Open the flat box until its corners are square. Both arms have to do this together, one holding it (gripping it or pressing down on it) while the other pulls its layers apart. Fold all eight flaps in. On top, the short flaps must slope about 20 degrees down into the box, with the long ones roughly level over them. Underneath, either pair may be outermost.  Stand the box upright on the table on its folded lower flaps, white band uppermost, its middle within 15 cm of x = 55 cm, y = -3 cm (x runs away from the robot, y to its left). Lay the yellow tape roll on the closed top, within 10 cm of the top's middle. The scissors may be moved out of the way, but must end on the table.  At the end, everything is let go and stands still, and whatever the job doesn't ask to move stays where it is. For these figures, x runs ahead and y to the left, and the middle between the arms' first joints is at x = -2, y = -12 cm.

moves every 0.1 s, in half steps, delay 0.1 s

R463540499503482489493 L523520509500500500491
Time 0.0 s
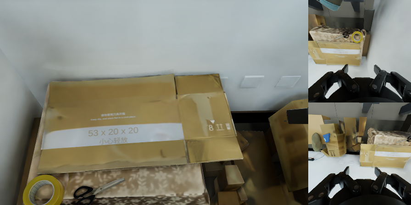C558 R581623318495589546401501488087 L399625301497590544401502489087

R428578499509466477493 L543540518498500500491
R397610498513452468487 L564558526498500500482
R399608500513452470493 L562556526496500501491
R399608498511452471487 L562558528498500500483
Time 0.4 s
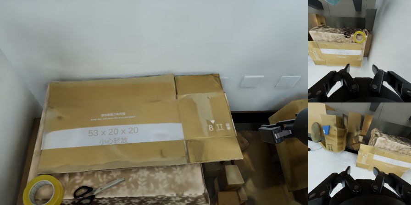C558 R569637318498587550406515469078 L407632304497590544401502489073

R399606498511452471493 L562556528496500501491
R399608498513452468487 L562558526498500500483
R399608500513452468494 L562556526496500501491
R399610500513452468488 L562558526498500500483
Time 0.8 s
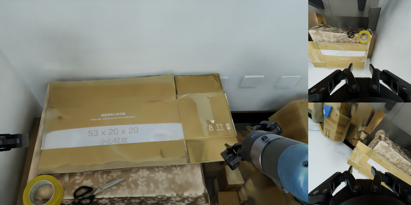C558 R550656318498583555424535445065 L418642309496591542401501489055

R397610498511452471493 L562558528496502499491
R397608498513452470487 L562558526498502499483
R397604498513452468493 L562558526498500500491
R397598500513456468489 L564558526498500500483
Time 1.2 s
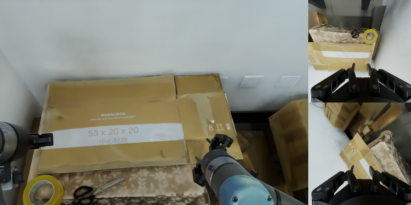C558 R532676317496579561451552430052 L429652314497591541401501490038

R397592500511458471495 L562558526496500501492
R402582501515468476494 L562556526496500501483
R404574503515474478500 L562558526498500500491
R404566503518478479500 L564558526498500500483
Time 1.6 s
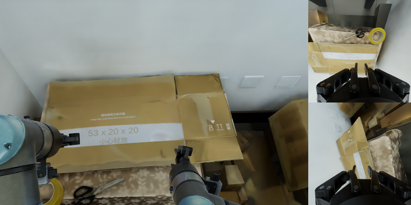C558 R514692318494575566479564426044 L440662319496592539401500490021

R401564505516478480500 L562558526498500500491
R400560504518478481500 L562556526496500501483
R401558505518480481500 L562558526496500501491
R418556503515484484500 L541536517498500500492
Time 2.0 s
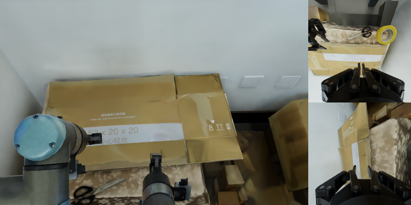C558 R496703318493568573497573432043 L451673323496593538401500490003

R435554503509488487500 L518514508
R464552503503494495500
R474552502
R490532502
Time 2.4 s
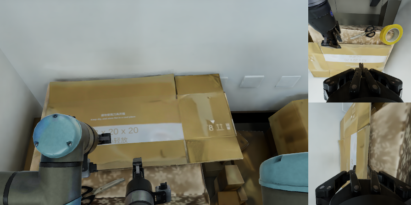C558 R486713319492564576506576436043 L455676325496593537401500490000

R494516501
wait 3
R500504500
R500504502
R500506502
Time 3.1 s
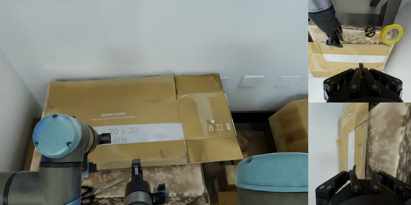C558 R485716319492565576506576436043 L455676325496593537401500490000

R500506502
R500506500
R500504500
R500504502
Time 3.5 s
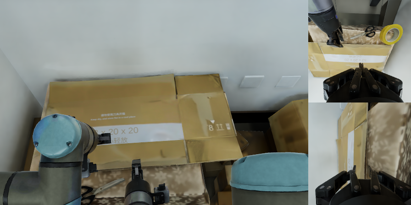C558 R485717319492565576506576436043 L455676325496593537401500490000

R500504502
R500506502
R500506500
R500504500
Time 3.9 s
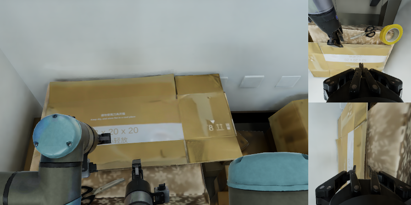C558 R485718320492565576506576436043 L455676325496593537401500490000

R500504500
R500504500
R500504500
R500504500
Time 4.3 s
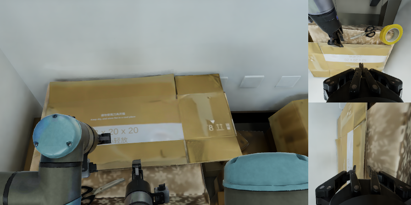C558 R485719320492565576506576436043 L455676325496593537401500490000

R500504500
R500504500
R500504500
R500506500
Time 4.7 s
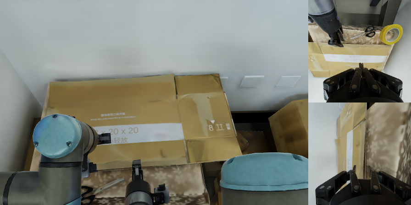C558 R485719320492565576506576436043 L455676325496593537401500490000

R500504500
R500504500
R500504500
R500504500
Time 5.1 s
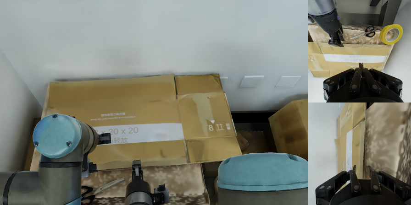C558 R485720320492565576506576436043 L455676325496593537401500490000

R500504500
R500504500
R500504500
R500506500
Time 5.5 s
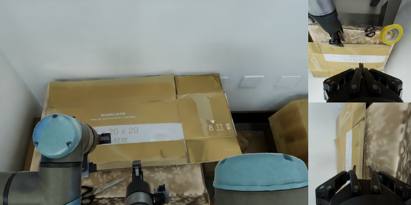C558 R485721320492565576506576436043 L455676325496593537401500490000

R500506500
R500504500
R500504500
R500504500
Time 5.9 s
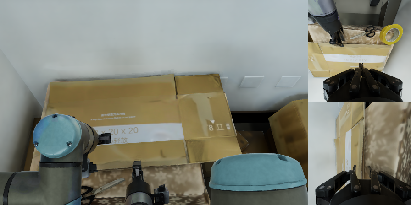C558 R485721320492565576506576436043 L455676325496593537401500490000

R500504500
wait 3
R500498500
R500496500
R502494500
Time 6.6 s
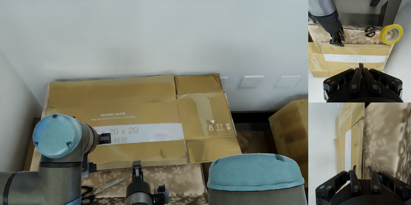C558 R485722320492565576506576436043 L455676325496593537401500490000

R500496500
hold
hold
hold
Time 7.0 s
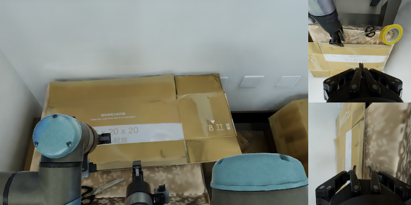C558 R485721320492565576506576436043 L455676325496593537401500490000

R499492506
R497486513
R496486519
R497494521
R497498523
R497500523
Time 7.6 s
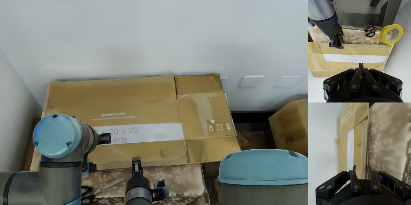C558 R484719323492565576506576436043 L455676325496593537401500490000

R497490521
R498482519
R497470521
R498464525
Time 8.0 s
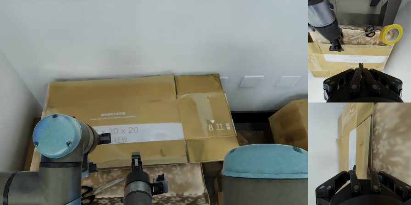C558 R484717327492565576506576436043 L455676325496593537401500490000

R517470529481502498495 L511524495502500500500
R538480530462502497495 L520548491506500501500
R551484533445502495486 L530568489508502500500
R547482534441500496490 L530568489509502502500
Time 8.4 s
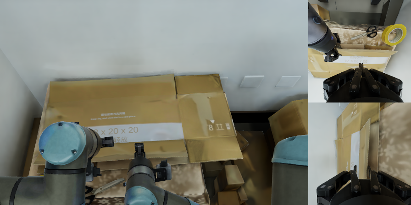C558 R488713332494575566507566425038 L457681324496592540401500490000

R541480533443502495478 L532568488508500500500
R538480530446502497486 L532568486509500502500
R523488517468500497479 L530568487508500500500
R511492510485500499488 L530568487509500502500
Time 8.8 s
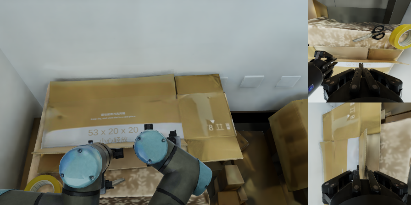C558 R495710337497593537508537407018 L463693322495589545401500490000

R500500500500500500484 L526566496508500500500
R498498500500500500491 L523566503509500502500
R500500500500500500492 L514564517
R500500498500500500494 L510564524
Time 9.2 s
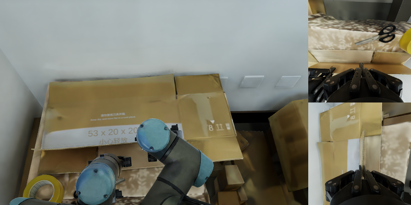C558 R496710338497594534508534406006 L467704322495587550401500490000

R500500498500500500494 L505562538
R500502498500500500494 L504560542
L503554536
L502546524
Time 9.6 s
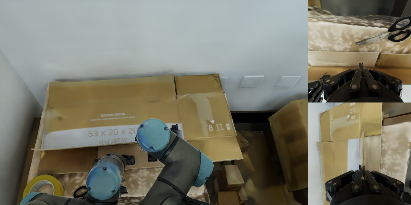C558 R496709338497594534508534406006 L468715328494586550401500490000

L501538512
L499532506
L500520502
L500510500
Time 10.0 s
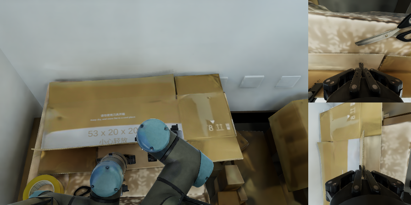C558 R496709338497594534508534406006 L468722330494586550401500490000

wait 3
L501504498
L500506500
L500506500
L500506500
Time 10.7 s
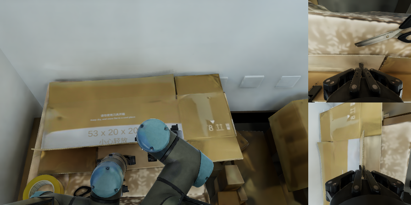C558 R496709338497594534508534406006 L468723330495586550401500490000

hold
L500504500
L500504500
L500506500
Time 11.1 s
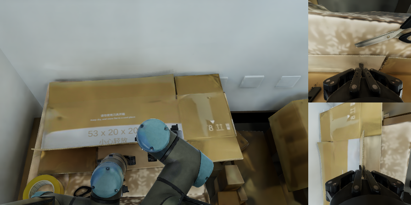C558 R496709338497594534508534406006 L468724330495586550401500490000

L500506500
L500506500
L500506500
L500500500
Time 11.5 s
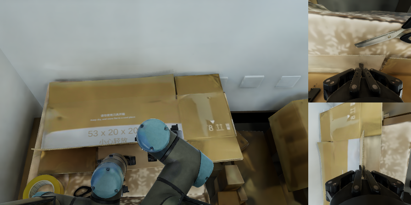C558 R496709338497594534508534406005 L468724330495586550401500490000

hold
L500498500
hold
hold
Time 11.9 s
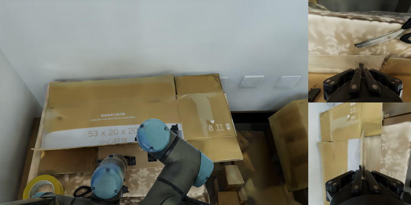C558 R496709338497594534508534406005 L468724330495586550401500490000

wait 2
L500500500
L500504500
R501488498
R503474497
R508448498
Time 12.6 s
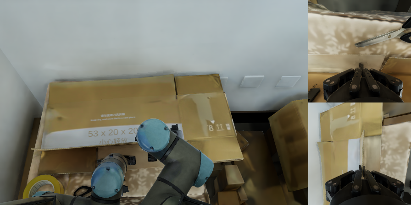C558 R496709338497594534508534406005 L468724331495586550401500490000

R511432502
R519420502
R525418502
R533418500506500501495
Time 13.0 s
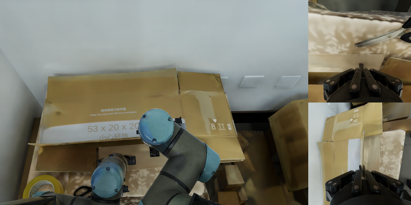C558 R498697338497594534508534406005 L468724331495586550401500490000

R539420499513500501495
R548424495521500501495
R554428495523500503495
R562434493525500502495
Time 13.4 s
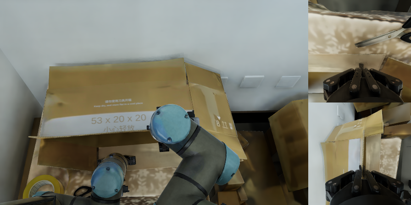C558 R505683337496591541508542409005 L468724331495586550401500490000

R567440496525500502495
R573446495525500500495
R577452496525500502495
R582460497525500502495
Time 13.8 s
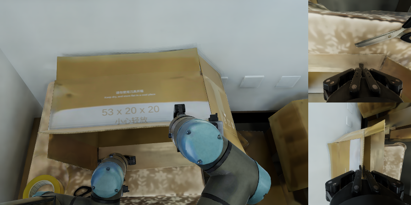C558 R517672336495583555507555417005 L468724331495586550401500490000

R582468499525500502495
R586476500523500501495
R589482501523500501495
R581490501521502501495
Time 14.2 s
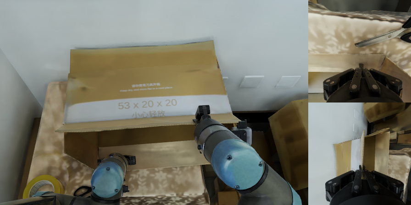C558 R532666336494574567506567426005 L468724331495586550401500490000

R570496500519502502495
R558498500510502500495
R556498503
R534498504
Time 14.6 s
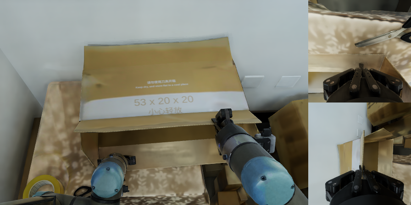C558 R544665336494567574506574433005 L468724331495586550401500490000

R517500502
hold
hold
hold
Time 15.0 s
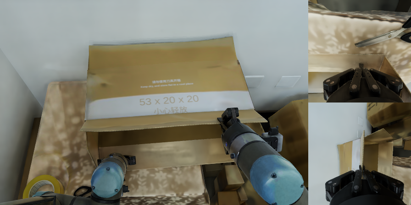C558 R547665336494567574506574433005 L468724331495586550401500490000

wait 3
R500500500500500500517 L501482487
R500500500500500500517 L503462477
R502492489500500500530 L498438457
R502484481500500500521 L495432444498500499500
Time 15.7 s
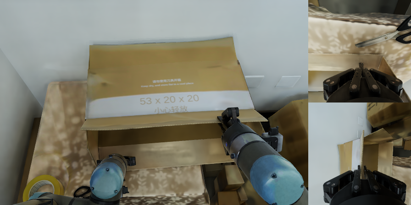C558 R547665336494567574506574433018 L468720328495587550401500490000

R505466462500500502513 L485422421494500499500
R509454453500500502505 L482416410489500498500
R543456463495510514500 L457424414487500499500
R572470485487520522500 L440436428487500499500
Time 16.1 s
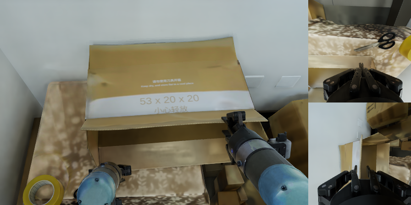C558 R549659330494567574505574433035 L465707314495589546401500490000

R610492513477530534510 L405460455489500498500
R619498523476534537510 L386474470489500498500
R631506532475536541515 L369486486489500498500
R629506531474536539507 L372486490487500499500
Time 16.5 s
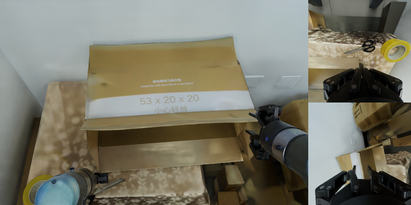C558 R567658331492575566478563425044 L448699306496592539401500490000

R624510538475536541511 L394494521489500498500
R617512542474536539506 L414500552491500498500
R598524555474538539511 L448512601494500499500
R583530562474538537506 L467516627494500499500
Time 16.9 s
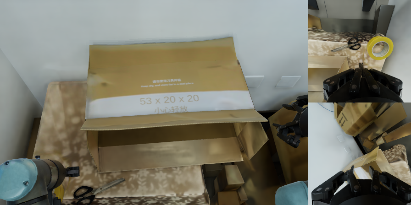C558 R589660338487582555448542425056 L430699311497594533401500490000

R555548581471540534511 L484522648492500500500
R539558595470542530506 L484524648492500500500
R515574614468544528510 L485524650492500500500
R504578618468546528506 L484524648494500499500
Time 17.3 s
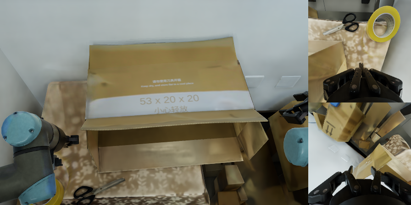C558 R599669353482588544424516437066 L426702337497596529401500490000

R495582623468546528510 L486524647494500499500
R495582625468546528506 L486526647494500499500
R493584625468544528510 L488528645492500500500
R493584625468544528506 L487532643492500500500
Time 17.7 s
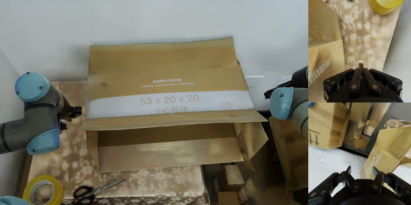C558 R599684375477592532409490461077 L423706363497597525401500490000

R487582618470542528510 L491534626495502497500
R482580613471540525505 L494536611
R476572598481524517500 L496538596499502496500
R472568589490512509500 L494542596497502497500
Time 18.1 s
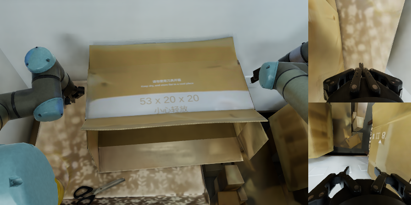C558 R597698396468592521405470488087 L422712386499597522400501491000

R465564578497500505500 L496544596
R461564577497500505500 L498544595497502497500
R458562574497500505500 L500528562
R458562574497502503500 L500514527
